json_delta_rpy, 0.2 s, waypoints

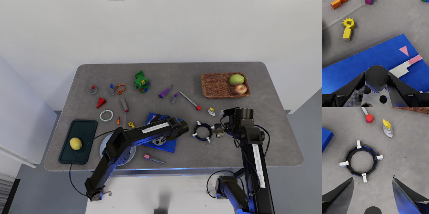R 248 -303 220, 55 9 -83, 18 -98 2, 49. L 313 19 93, 54 45 -71, 72 -68 12, 27. Camera -121 -34 986, 53 2 -85, -1 -100 -3

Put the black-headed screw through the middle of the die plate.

{"right": {"position": {"x": 0.0, "y": -0.1, "z": 0.1}, "rotation": {"roll": 0.2, "pitch": 0.6, "yaw": 0.6}, "grip": 0.58}, "left": {"position": {"x": -24.4, "y": -13.2, "z": 5.1}, "rotation": {"roll": 11.4, "pitch": -4.2, "yaw": -12.2}, "grip": 0.00}}
